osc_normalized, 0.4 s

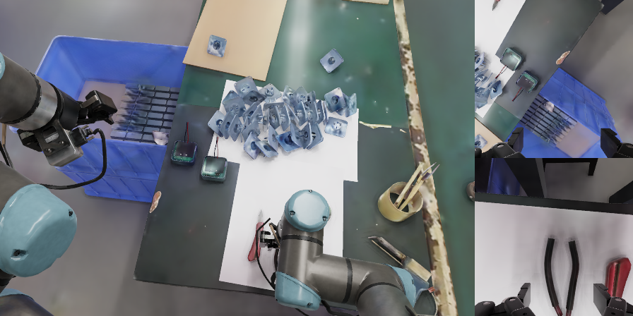R 317 -138 37, -1 0 -100, -6 100 0, 74. L 409 286 363, 32 4 -94, -58 80 -16, 88. Camera 126 -41 902, 44 7 -89, 15 -99 0

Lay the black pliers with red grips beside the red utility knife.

[0.001, -0.104, 0.351, 0.000, 0.000, 0.000, -0.71, 0.000, 0.000, 0.000, 0.000, 0.000, 0.000, -1.00]
